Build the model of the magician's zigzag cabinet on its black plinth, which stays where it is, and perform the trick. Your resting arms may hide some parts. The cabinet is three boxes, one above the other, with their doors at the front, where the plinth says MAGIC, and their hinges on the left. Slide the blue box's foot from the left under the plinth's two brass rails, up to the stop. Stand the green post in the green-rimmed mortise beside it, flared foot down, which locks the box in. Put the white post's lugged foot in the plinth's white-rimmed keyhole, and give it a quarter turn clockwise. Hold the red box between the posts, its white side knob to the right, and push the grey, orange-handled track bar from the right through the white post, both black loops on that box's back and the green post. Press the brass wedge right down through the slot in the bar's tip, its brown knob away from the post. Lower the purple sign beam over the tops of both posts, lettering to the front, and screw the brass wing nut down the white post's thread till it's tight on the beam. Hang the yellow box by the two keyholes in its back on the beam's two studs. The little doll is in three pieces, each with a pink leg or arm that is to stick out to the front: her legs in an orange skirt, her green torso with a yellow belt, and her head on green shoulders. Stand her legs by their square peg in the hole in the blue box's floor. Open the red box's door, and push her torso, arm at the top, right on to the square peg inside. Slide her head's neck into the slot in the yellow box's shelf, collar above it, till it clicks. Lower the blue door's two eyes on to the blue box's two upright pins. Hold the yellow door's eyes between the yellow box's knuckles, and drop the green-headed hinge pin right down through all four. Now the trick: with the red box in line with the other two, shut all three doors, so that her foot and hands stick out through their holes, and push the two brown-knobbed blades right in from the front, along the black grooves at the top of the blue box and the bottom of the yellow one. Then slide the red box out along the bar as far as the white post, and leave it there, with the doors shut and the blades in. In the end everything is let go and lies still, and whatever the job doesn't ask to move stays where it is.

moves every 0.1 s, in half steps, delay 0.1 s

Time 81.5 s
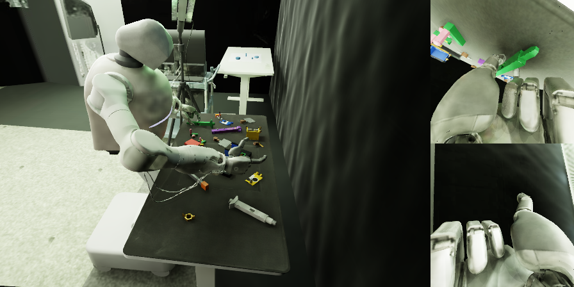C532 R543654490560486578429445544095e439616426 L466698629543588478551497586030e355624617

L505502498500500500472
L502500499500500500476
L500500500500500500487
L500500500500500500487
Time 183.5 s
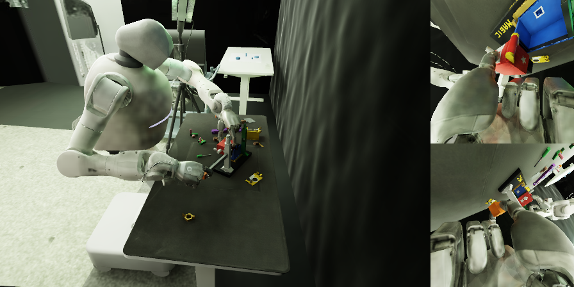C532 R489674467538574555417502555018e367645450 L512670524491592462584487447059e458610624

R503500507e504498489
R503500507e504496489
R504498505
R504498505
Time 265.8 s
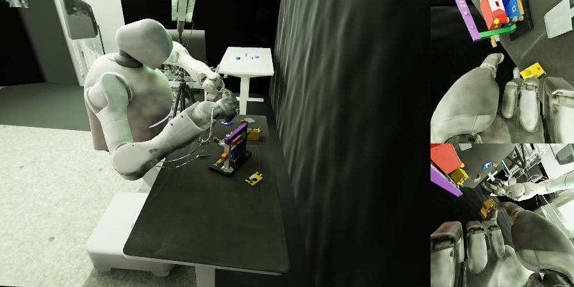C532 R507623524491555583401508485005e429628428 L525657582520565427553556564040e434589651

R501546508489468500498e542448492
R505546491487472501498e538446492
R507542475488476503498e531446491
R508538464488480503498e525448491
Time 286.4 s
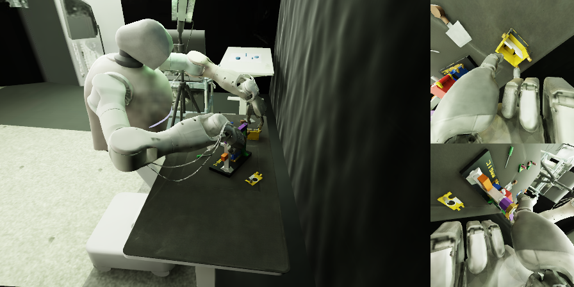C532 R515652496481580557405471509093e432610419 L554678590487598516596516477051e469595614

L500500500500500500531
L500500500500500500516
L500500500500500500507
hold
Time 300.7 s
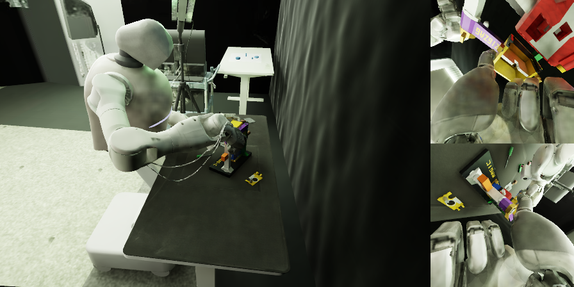C532 R515652496481580557405471509093e432610419 L522652533576513437565485575076e406654597

L503496501497504508490
hold
hold
hold
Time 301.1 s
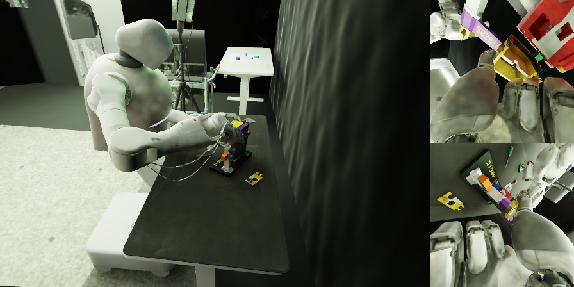C532 R515652496481580557405471509093e432610419 L522651533574516435567490574076e406654597

hold
L502498499
L504498498
hold
L500500500
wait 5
L498502501
L498506501
L500508500
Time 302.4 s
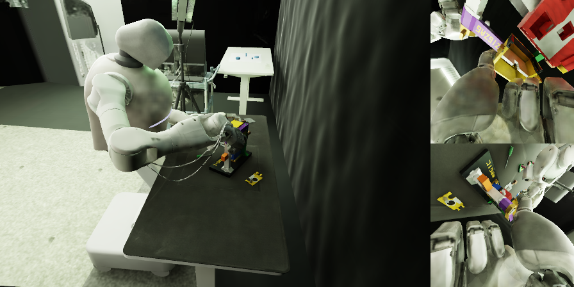C532 R515652496481580557405471509093e432610419 L523651533574515435567490574075e406654597

L500508500e493502488
L500504500e493502488
L500506500
L500508500
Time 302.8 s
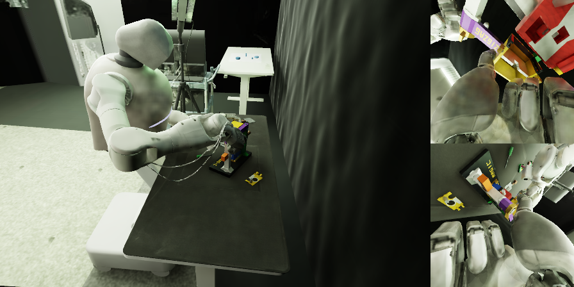C532 R515652496481580557405471509093e432610419 L523653533574515435567489574075e405654596

L500508500
L500506500
L500506500
L500506500
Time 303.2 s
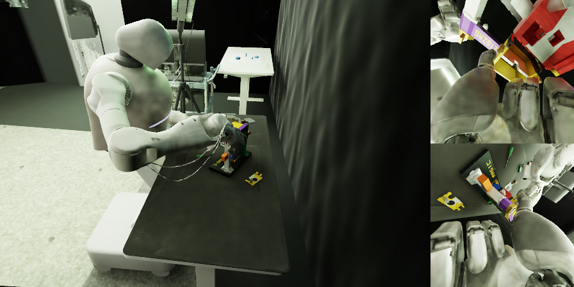C532 R515652496481580557405471509093e432610419 L523653533574515435567489574075e405654596

L500504500
L500504500
L498504501
L498504501
L500504500
L500504500
hold
L498504501
L496504500
L496504500501500502521
L498504501501500502521
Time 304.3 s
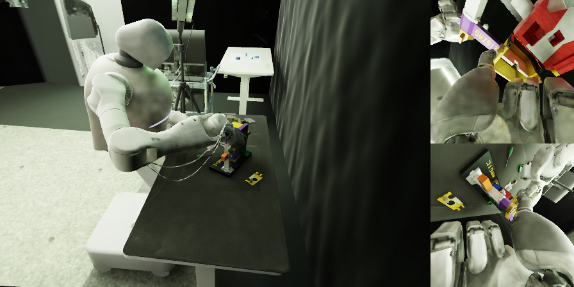C532 R515652496481580557405471509093e432610419 L522653533574515435567489574075e405654596

L500504500500500500519
hold
hold
hold
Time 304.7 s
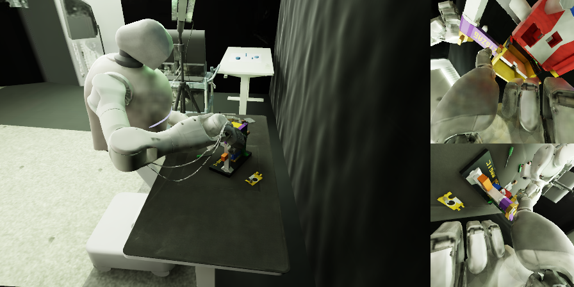C532 R515652496481580557405471509093e432610419 L522654533574516435567489574092e405654596

hold
Re500500500 Le507498510
Re500500500 Le513496520
L483482516
Re500500500 L483482516e487496525
Re500500500 L493498505e509494525
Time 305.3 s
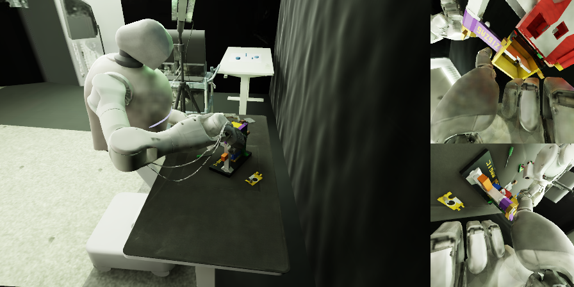C532 R515652496481580557405471509093e432610419 L520652535575515435567489574092e404653600

L482482514
L465464530
Re500500500 L478482519e490490537
L478482519
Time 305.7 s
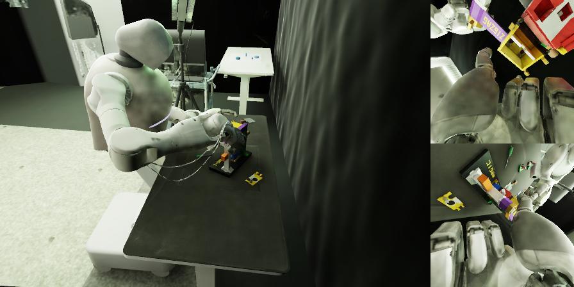C532 R515652496481580557405471509093e432610419 L516647539575515435567489574092e402652606

L482482514
L493500503
hold
hold
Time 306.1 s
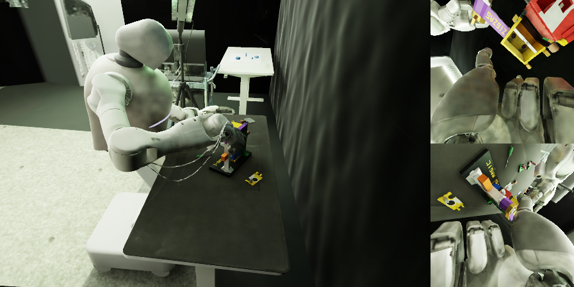C532 R515652496481580557405471509093e432610419 L514645541575515435566489574092e400651609

hold
hold
hold
hold
hold
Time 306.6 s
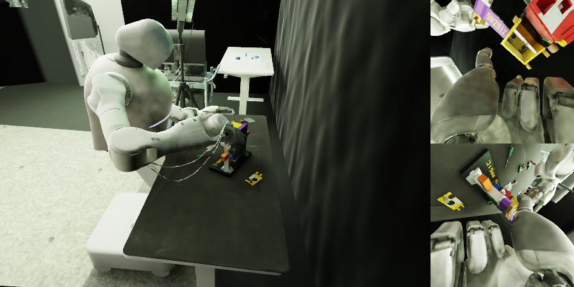C532 R515652496481580557405471509093e432610419 L513645541574515435567489574092e401650610

hold
L502510505505502502500e501498506
L508540523521506504500e501492523
L513578551541512504500e502482545
L515610585556520508500e501470563
L513630621566524517500e502460575
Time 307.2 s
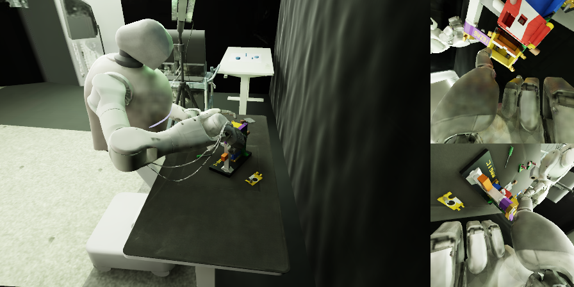C532 R515652496481580557405471509093e432610419 L516658549569532435572476565092e401647617

L507638661573526523500e505446585
L498630700572528530500e508434588
L485604731567526538500e509424586
L475566747560520542500e510418578
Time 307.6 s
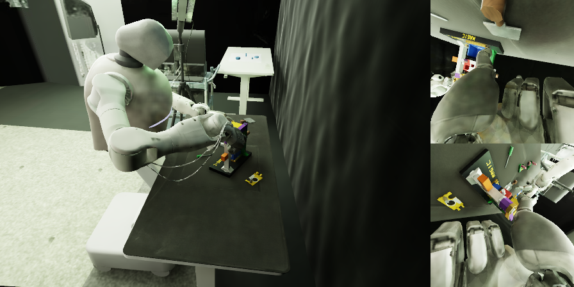C532 R515652496481580557405471509093e432610419 L516688586546575452589466531092e402635634

L467528750552514543500e513414571
L463490730542510541500e515414559
L464460697530506535500e514422546
L470446657522500530500e513434534
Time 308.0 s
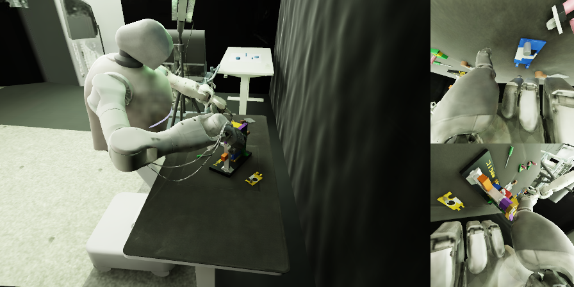C532 R515652496481580557405471509093e432610419 L508692638515597480598488513092e405618648

L477448613514498522500e510448524
L487468560506498513500e506470513
L494490520e502488504
hold
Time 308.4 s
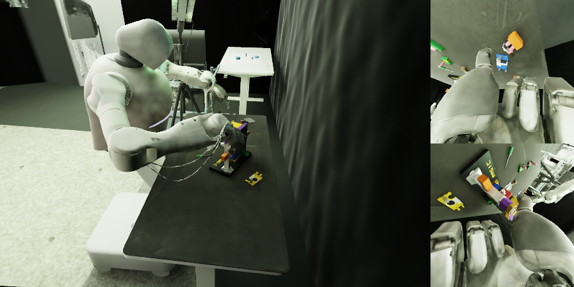C532 R515652496481580557405471509093e432610419 L504684658501599488599500514092e407608653

hold
hold
hold
L499512498501502497460
L498522496502502495460
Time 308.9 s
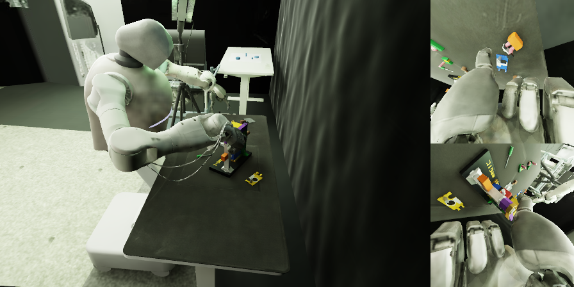C532 R515652496481580557405471509093e432610419 L504684658501599488599500513080e407608653

L497520497500500496460
L498520501499500498476
L500522500500500500492
L501520497
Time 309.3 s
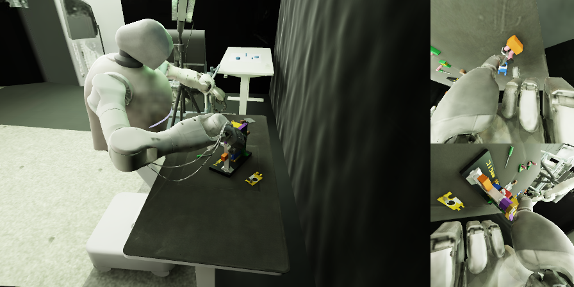C532 R515652496481580557405471509093e432610419 L503689658504599489599498513026e407611652

L500512500e505494502
L500502500e504490505
hold
L502504495502500499491
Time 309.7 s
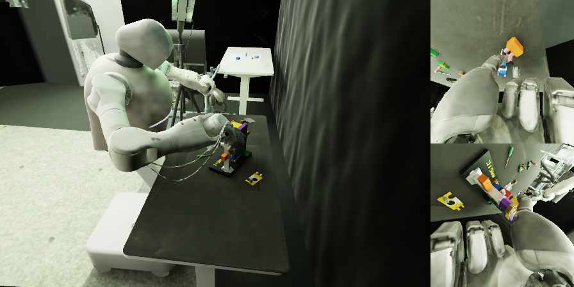C532 R515652496481580557405471509093e432610419 L503691657504599489599498513026e408611652

L503510492500500500491
L500506496500502500479
L499502498500502500483
L500500500500500500494
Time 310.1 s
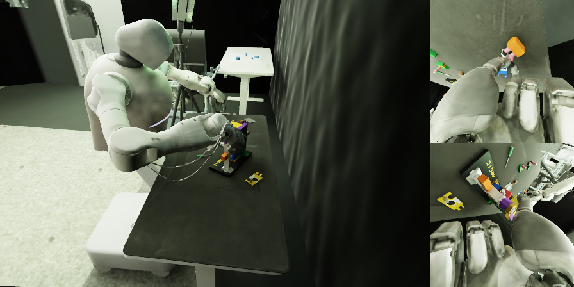C532 R515652496481580557405471509093e432610419 L504692656504599489599498513008e408611652

L500500500500500500494
L500500500500500500494
L500470500
L500440500
L499462503
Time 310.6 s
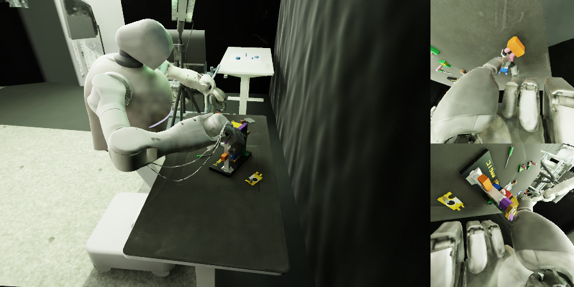C532 R515652496481580557405471509093e432610419 L504687656504599488599497512008e407609652

L497494503
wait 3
L501500497e500500500
L504498494497498499494e500502500
L508496488494496496494e499502498
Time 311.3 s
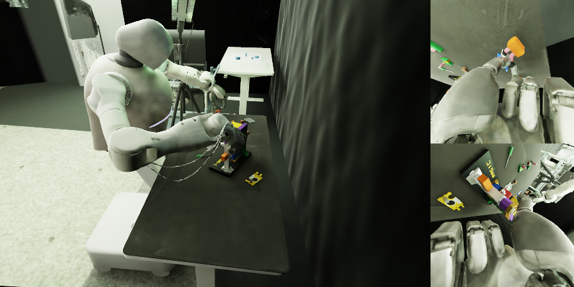C532 R515652496481580557405471509093e432610419 L504684656504599488599497513008e406606654

L509496481489496494494e497504499
L511494475486494493494e497504499
L515492469483492492494e497506499
L516490467481492491494e497506497
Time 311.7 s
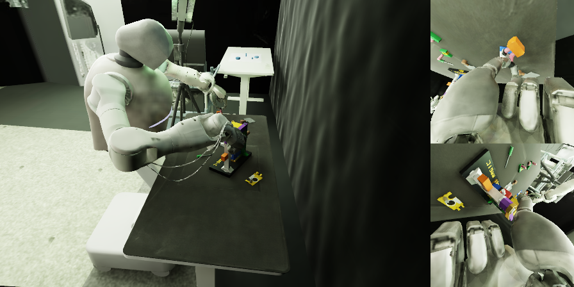C532 R515652496481580557405471509093e432610419 L506683652509597480598494517008e406607653

L520486465478490490494e497508497
L521484463475486489494e497508497
L523482462473484488494e497508497
L523480462471484489494e496510495
